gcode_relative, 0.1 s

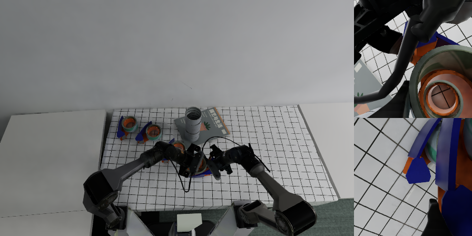R 217 -160 157, 20 29 -93, 78 53 33, 42. L 199 -75 191, 4 -63 -78, -82 42 -38, 90. Camera -95 20 1066, 52 -1 -85, -1 -100 0

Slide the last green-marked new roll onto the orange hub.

T1 G91 G1 X0.0 Y0.0 Z0.0 A0.0 B0.0 C0.0 S0.0
T2 G91 G1 X2.5 Y1.0 Z-5.0 A-1.9 B1.2 C0.6 S49.4
